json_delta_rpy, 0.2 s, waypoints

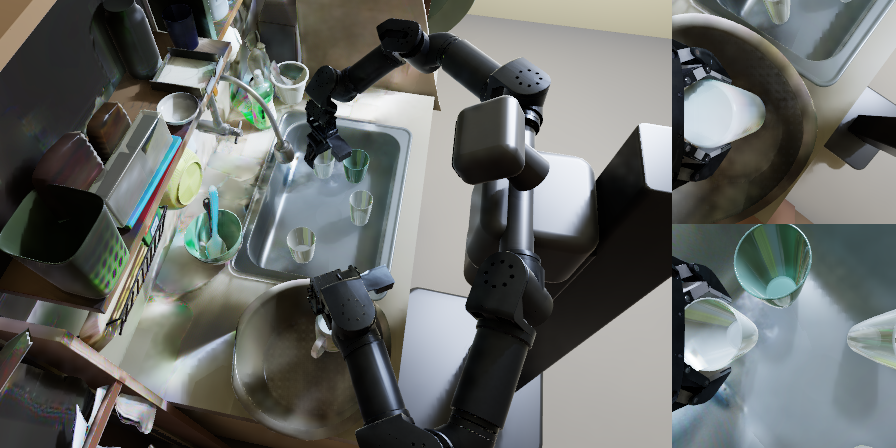R 483 -356 79, -1 0 -100, 69 73 -1, 81. L 322 240 254, 1 2 -100, -58 82 1, 77. Camera 237 624 1336, 11 -51 -85, -98 -21 0

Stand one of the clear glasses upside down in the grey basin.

{"right": {"position": {"x": 0.8, "y": 3.7, "z": 26.3}, "rotation": {"roll": 0.2, "pitch": -0.3, "yaw": -0.1}, "grip": 0.60}, "left": {"position": {"x": -0.6, "y": 0.0, "z": -25.0}, "rotation": {"roll": -0.5, "pitch": 0.5, "yaw": 0.2}, "grip": 0.58}}
